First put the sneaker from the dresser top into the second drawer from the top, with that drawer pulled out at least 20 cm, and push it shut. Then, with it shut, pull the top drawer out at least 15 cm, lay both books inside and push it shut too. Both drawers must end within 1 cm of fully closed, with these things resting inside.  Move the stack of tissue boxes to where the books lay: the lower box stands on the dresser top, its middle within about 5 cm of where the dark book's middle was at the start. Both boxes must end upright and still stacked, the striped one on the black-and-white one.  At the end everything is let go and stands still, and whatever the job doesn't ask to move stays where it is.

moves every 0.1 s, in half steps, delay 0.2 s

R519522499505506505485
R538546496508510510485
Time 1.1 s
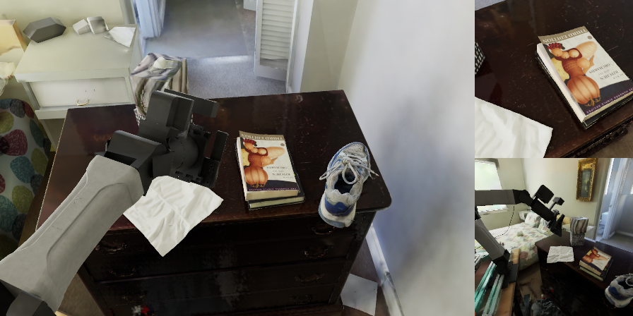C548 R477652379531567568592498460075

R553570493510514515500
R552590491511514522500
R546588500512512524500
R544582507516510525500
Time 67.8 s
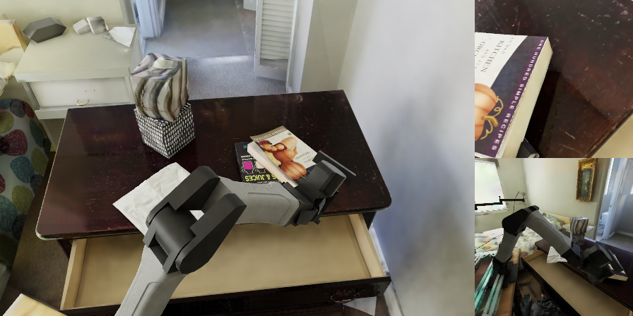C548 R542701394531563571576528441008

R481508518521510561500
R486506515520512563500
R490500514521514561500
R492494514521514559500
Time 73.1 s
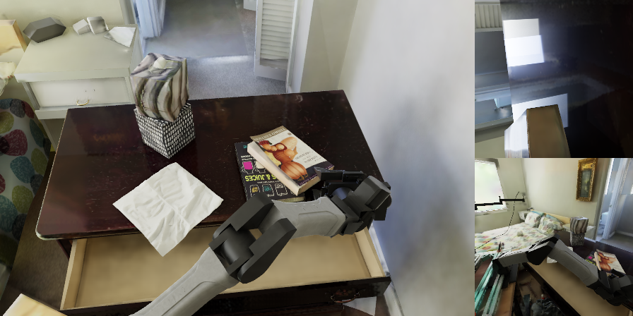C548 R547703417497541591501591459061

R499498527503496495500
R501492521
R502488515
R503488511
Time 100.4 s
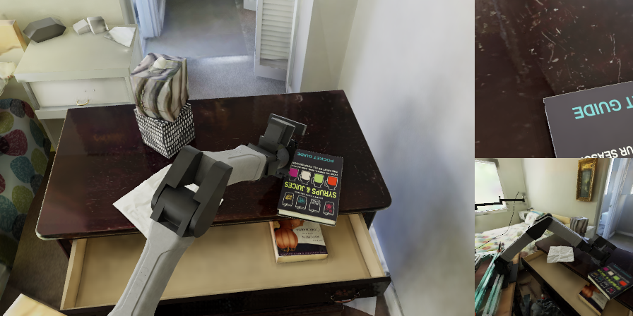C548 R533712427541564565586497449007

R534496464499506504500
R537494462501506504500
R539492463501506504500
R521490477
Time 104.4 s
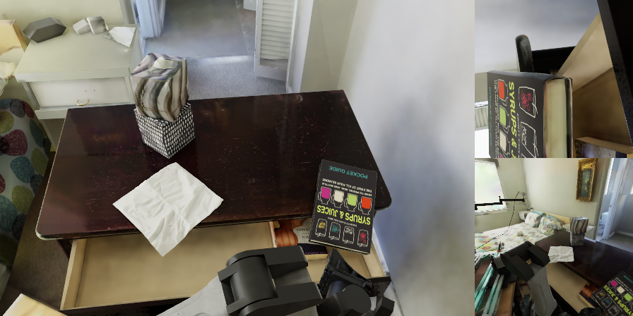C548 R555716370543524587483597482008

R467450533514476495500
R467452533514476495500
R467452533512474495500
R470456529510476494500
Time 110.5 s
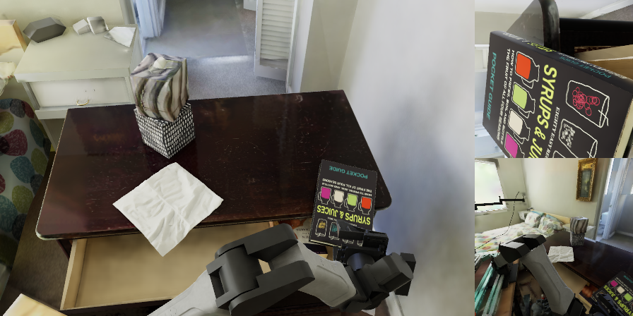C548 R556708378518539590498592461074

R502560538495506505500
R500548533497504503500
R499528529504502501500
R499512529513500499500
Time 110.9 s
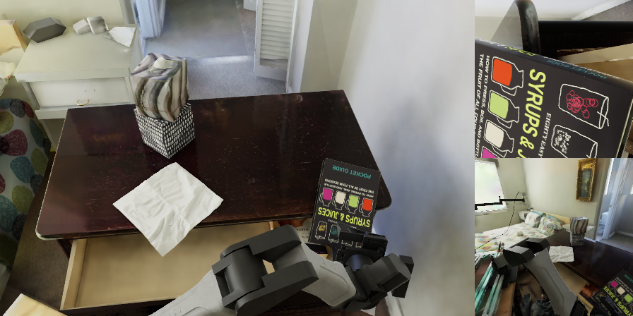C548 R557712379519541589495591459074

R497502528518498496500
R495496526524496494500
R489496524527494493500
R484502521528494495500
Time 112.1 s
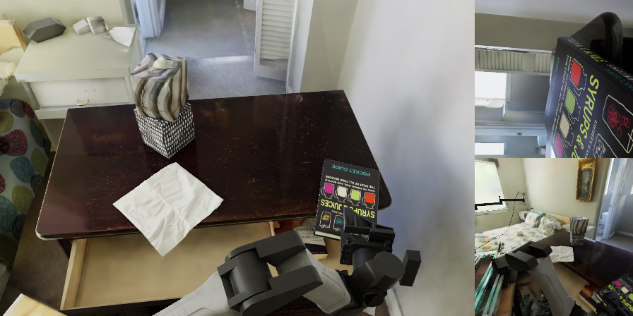C548 R560698382520512597508599486074

R475570500499500518500
R476572498497500518500
R478570498497500518500
R482558499495500517500
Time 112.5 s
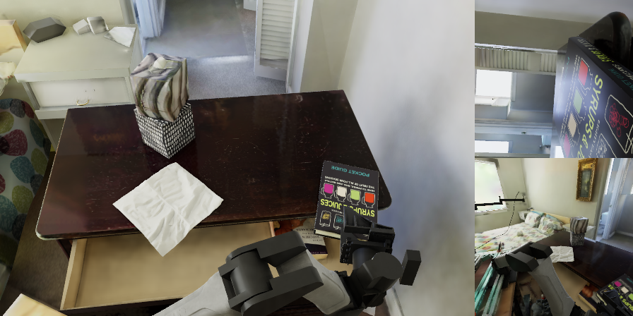C548 R559701382520511597507599488074

R487532501497500512500
R497500505
R505480505
R507478506
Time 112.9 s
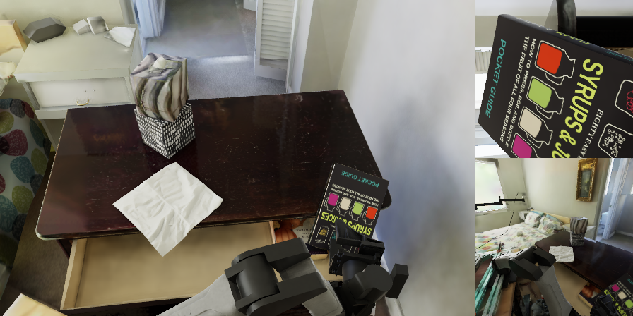C548 R556709381519515597498599485074

R509478504
R510478503
R510478503
R510480503
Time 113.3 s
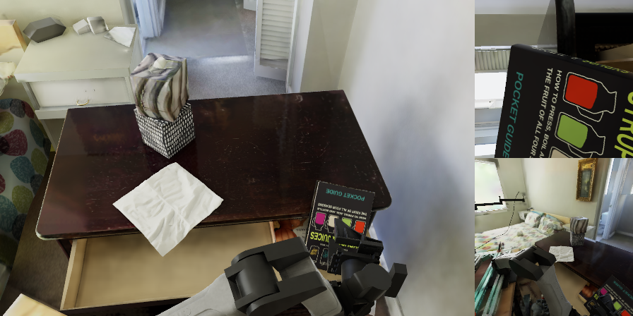C548 R555709382519515597498599485074

R510480503
R508480502
R508482502
R506484502
R506488500
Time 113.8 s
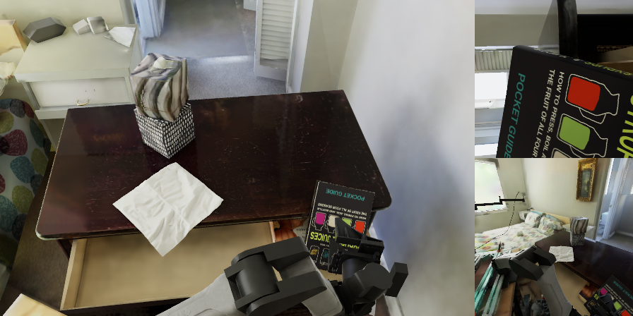C548 R556708382519514597499599486074

R504494501
R502500501
R501502498
hold
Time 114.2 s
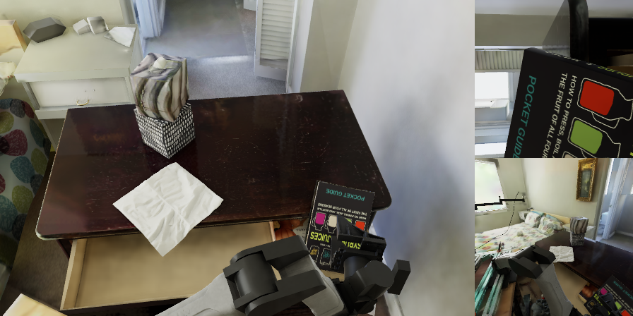C548 R556706382519514597500599486074

R500480484500500500482
R502460469500500500482
R501440459494504490493
R494434453490506483507
R488458460482512475500
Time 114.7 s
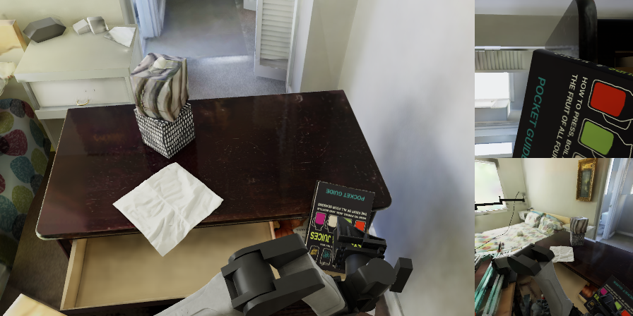C548 R557700381520514597501599486057

R484486473475516471500
R483512485471520470500
R487526488469524467500
R487526494468524465500
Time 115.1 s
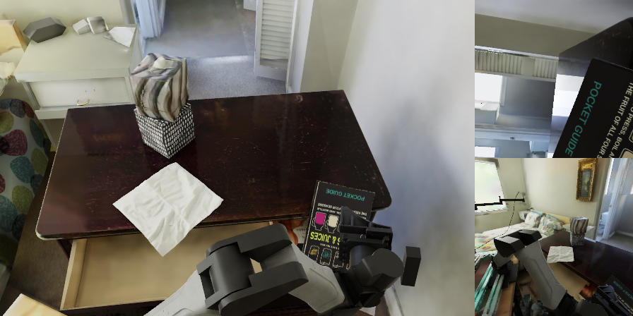C548 R556688377528516595517596479055

R488518497467524462500
R493510496467524460500
R496506493468526458500
R496510491468526458500
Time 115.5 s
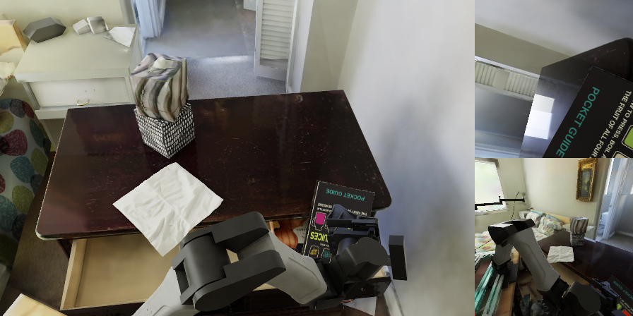C548 R553686378540522589531588464055

R494514490465528460500
R494516492465526462500
R496512493463526459500
R497512495461526461500
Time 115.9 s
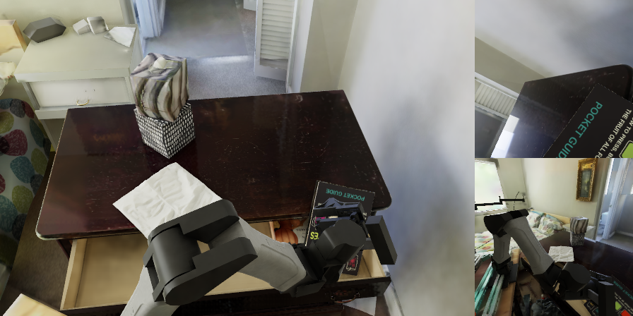C548 R551683379553525581543574449055

R495516495458526462500
R493524496455526465500
R491530496452526471500
R488540497448526476500
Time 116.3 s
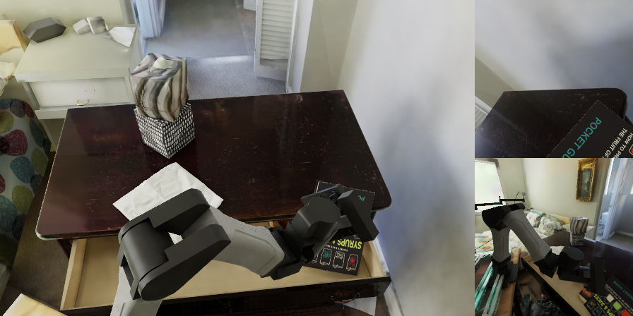C548 R548680383566525571552552433055

R485546496445526479500
R485552496443526481500
R485552496443526483500
R488546499442526485500
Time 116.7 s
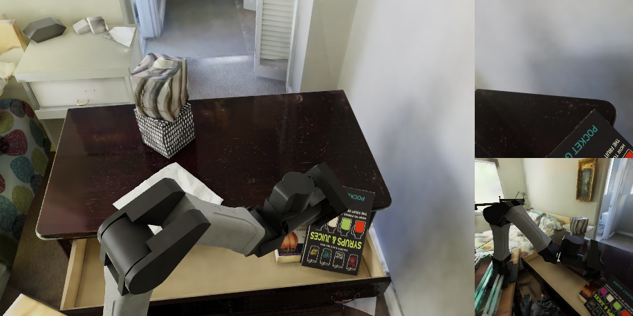C548 R544682387575530559552530420055

R491538502442526485500
R495534505443526483500
R493546504440526484500
R490566499435528487500
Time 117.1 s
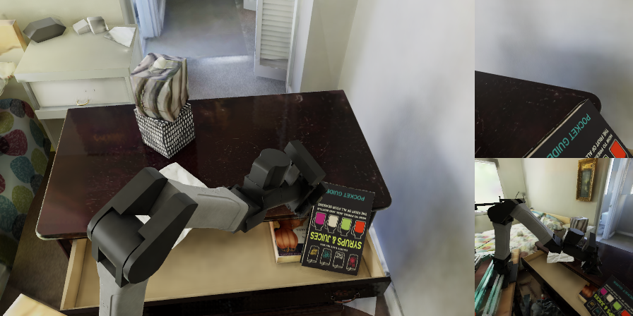C548 R540680393583532546547506412055

R488582497432528492500
R485584494430528492500
R485578494430526492500
R485572496430526490500
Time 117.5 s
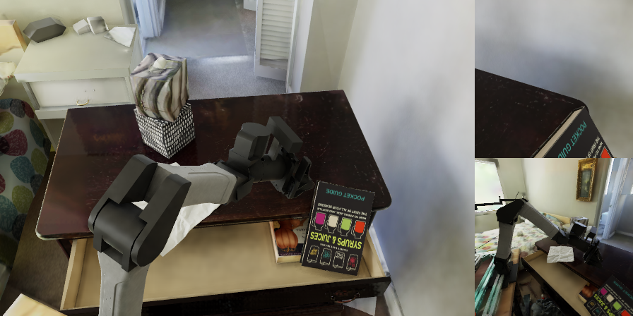C548 R537682398588534532539485409055

R485570496430524490500
R491576494430524492500
R498580491430524492500
R510586484435520495500
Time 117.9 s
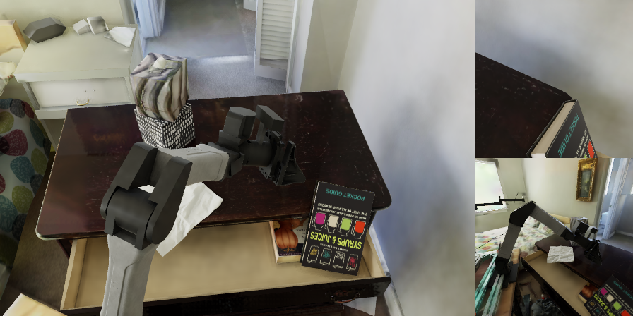C548 R534685403593533516529460413055

R518586478442518499500
R520580472451514504500
R517568476462510504500
R514564477468508504500
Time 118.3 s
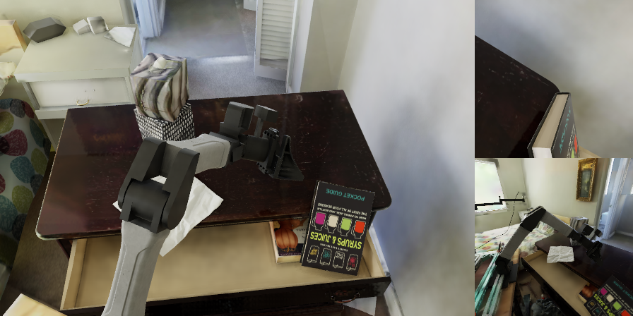C548 R536690405595532502521443421055

R514564479472506505500
R515568481472506505500
R517572482472504505500
R520574480474506505500
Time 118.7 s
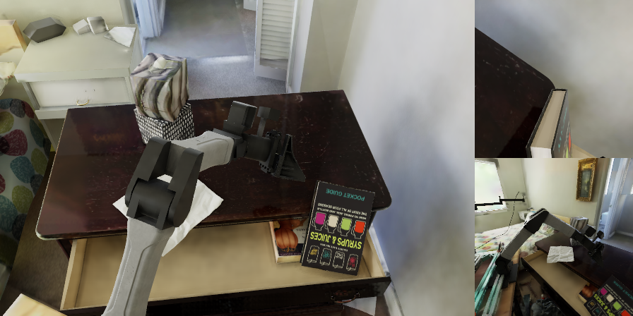C548 R537691405595532499520438424055

R520570478474506505500
R516564477478506505500
R512560476480504505500
R510556478481504503500
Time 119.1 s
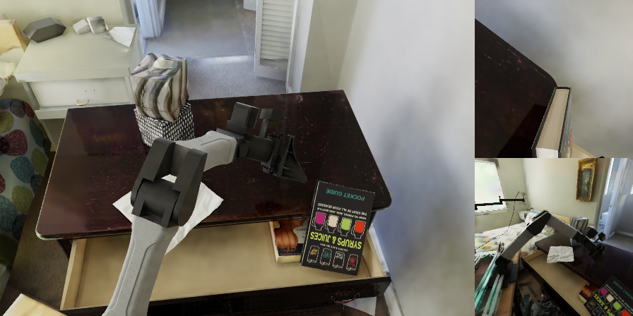C548 R538693405594533496520435427055

R510556480482504504500
R510556480482504504500
R507554481484502504500
R506538485489502503500
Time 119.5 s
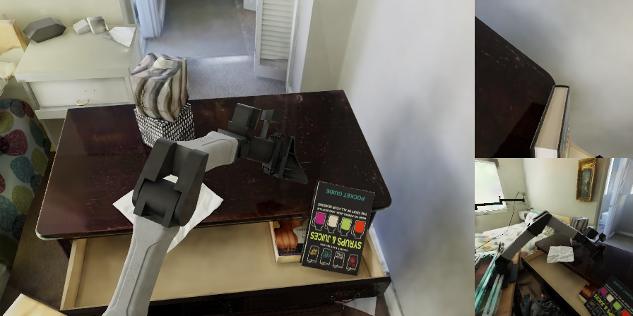C548 R539696404594533495519433429055

R502516492
hold
hold
hold
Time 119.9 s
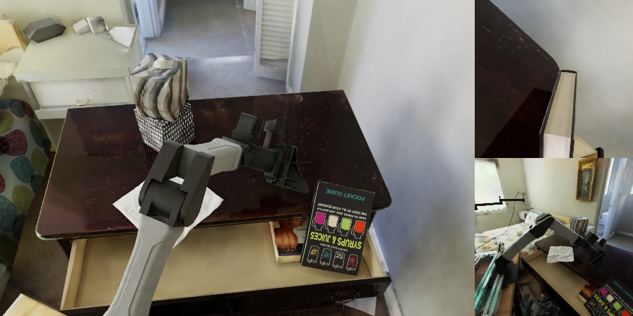C548 R540701402594534492520429432055

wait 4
R508500500
R519502497504500501500
R528504497
R536506497508500500500
R539508500508498500500
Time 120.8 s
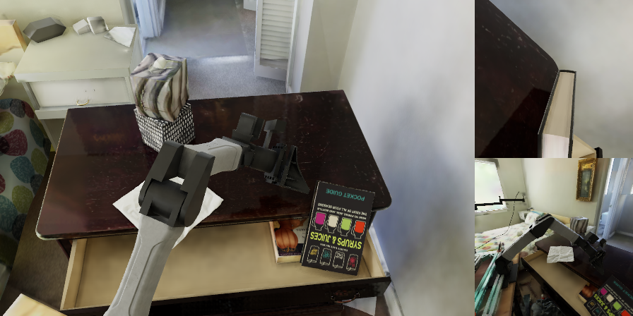C548 R541701401594534491519429433055

R540512506510496501500
R538516514510494503500
R537520518510492503500
R527514522510492503500
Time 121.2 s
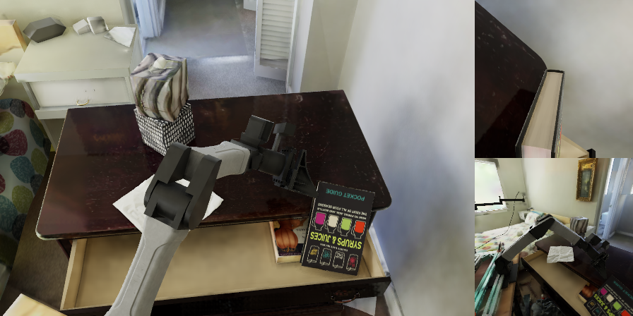C548 R547702398594533489517429432055

R527510522510492501500
R527506524510492501500
R529504524511492499500
R529506522510494501500
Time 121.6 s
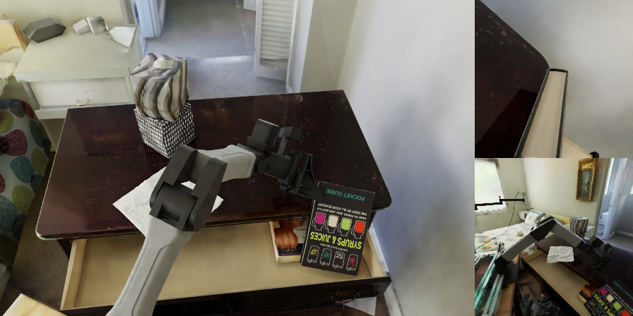C548 R549703398593534489518429432055

R528508520508494500500
R528510520508494500500
R524510517508492502500
R518508517508492502500
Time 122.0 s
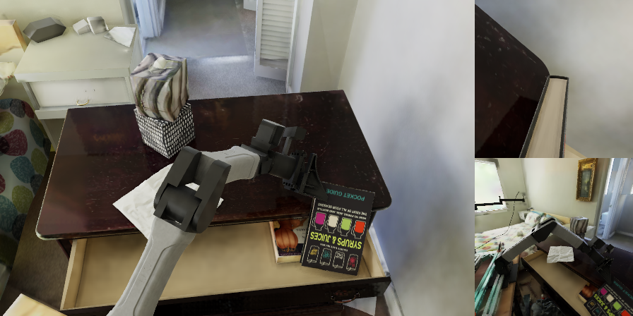C548 R552704398594533489517429432055

R516504519508492500500
R513502520510494501500
R511502522510494501500
R509504521508494500500
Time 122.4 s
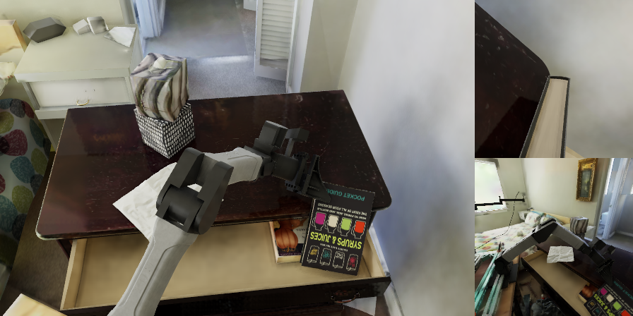C548 R553704398594534489518429432055

R509504519508494500500
R509506515508494502500
R506504510506496502500
R505500505
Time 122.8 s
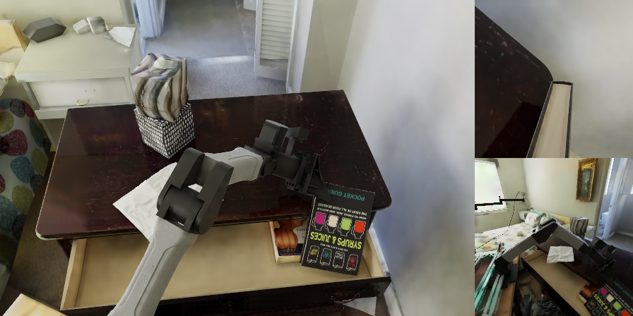C548 R554705400594534492520431431055

R503498503
hold
hold
hold
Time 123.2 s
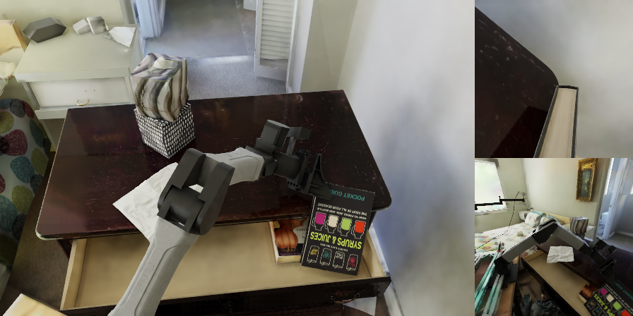C548 R554705401594535493520432430055

hold
R498500499500500500460
R498500499500500500460
R498500499498500499460
R499500498498502499474
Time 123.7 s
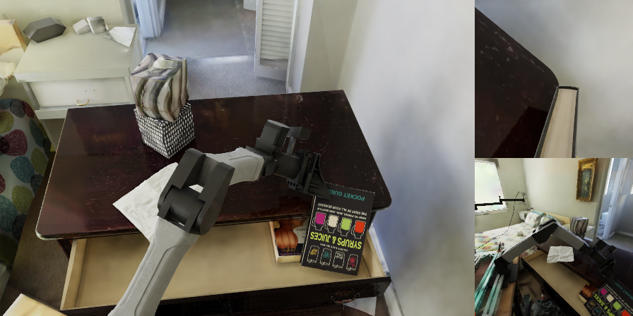C548 R554705401594535494521432430027

R499498498498502499474
R499498498498502499474
R499482496
R499466496
R499450496
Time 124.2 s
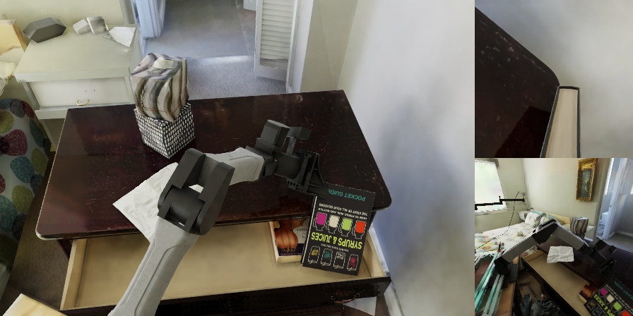C548 R554705401594535493520432430027

R497436495
R497422497
R496406499
R498408501
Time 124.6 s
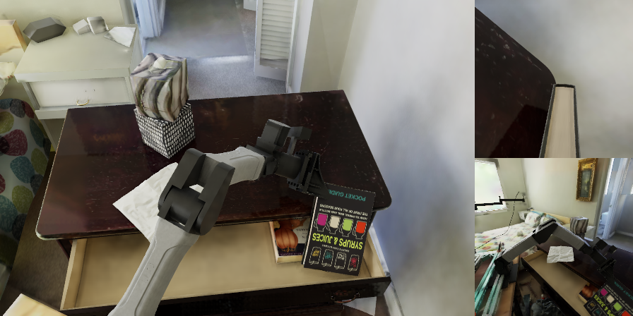C548 R554704399593535491520430431026

R497412503507498498490
R498414506507496496490
R498414508508496494490
R498414508508496494490
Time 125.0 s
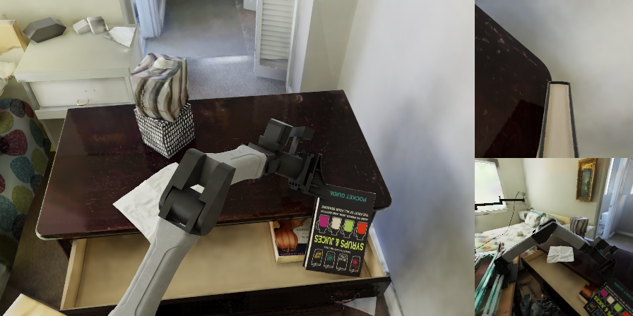C548 R555704398592537490520430432024

R498414508508496494490
R498416508508496494490
R499422510508498492490
R500432506509500490490
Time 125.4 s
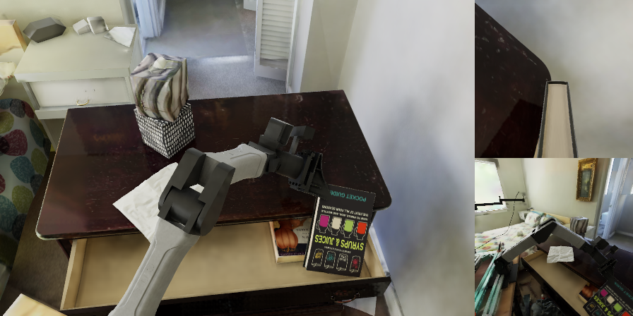C548 R554701399592539492523431432024

R502448501504504491490
R503470495500504492490
R504490491497506495490
R504500491497506495490
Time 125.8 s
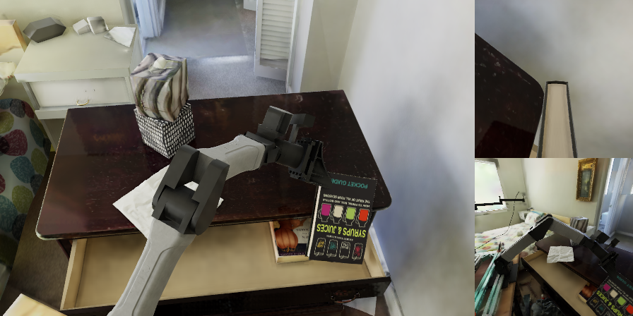C548 R554693401593537495523433430024

R504502491497506495490
R504502493499506496490
R503504495
R502504499
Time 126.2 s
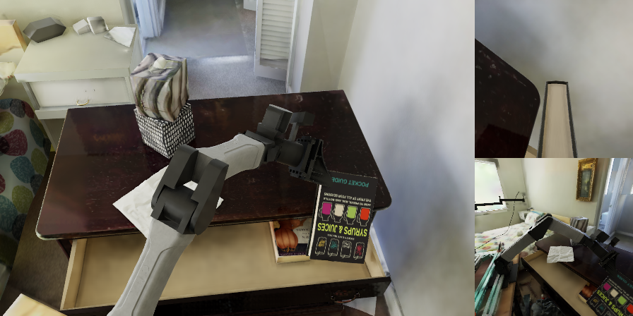C548 R554692400593535493521431430024

R502506501
R502508501
R502510501
R500510500
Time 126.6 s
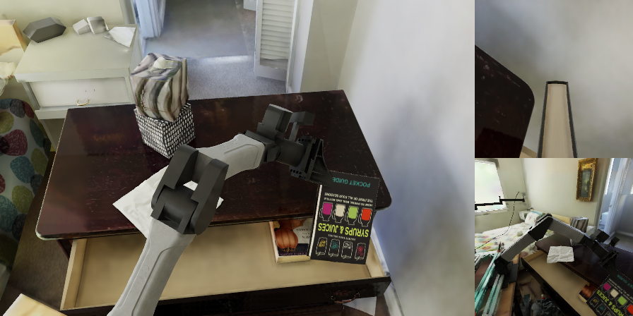C548 R555692400594534493519432430024

R500510500
R498512499
R498512499
R498482493499498504490
R497454487501498504490
R495418478510492509490
R491384471519488513490
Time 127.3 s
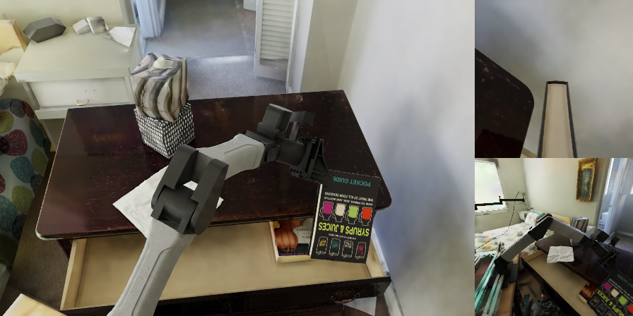C548 R555692400594534493519432429024

R486350467532484519490
R489334464542482520490
R481352464547480525490
R468386465546478531490
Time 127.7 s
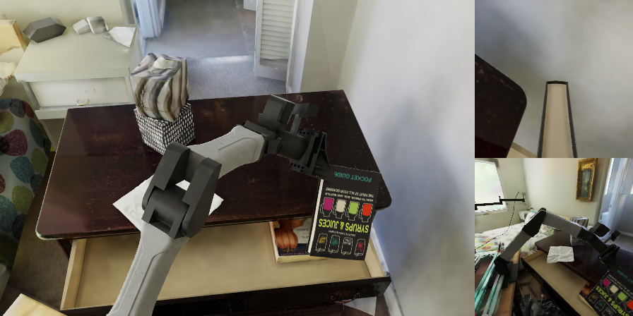C548 R554676396592540500526440425024

R456430470544476537490
R448460478545474541490
R443476483546474543490
R439472488551474542490
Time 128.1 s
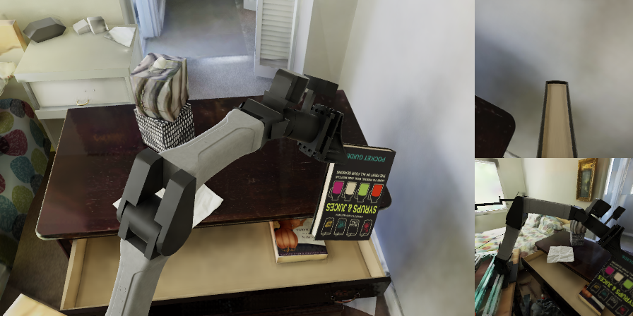C548 R552657388588546514535460415024

R439464490555476542490
R438456492560478539490
R439456494563478537490
R439460496564480538490
